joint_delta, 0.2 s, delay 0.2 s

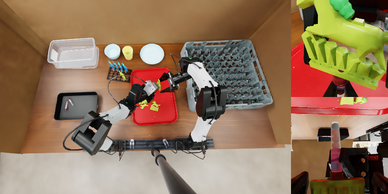R joints 5 119 92 -80 -60 74, 330 -66 161, -23 85 -47, -97 -24 6, 67. L joints -33 93 37 33 21 10, 325 -45 137, 51 -78 -36, -84 -55 0, 10. Camera 29 30 895, 31 -1 -95, -2 -100 0

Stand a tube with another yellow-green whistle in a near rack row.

R450531558420503397501 L501497496491504502494
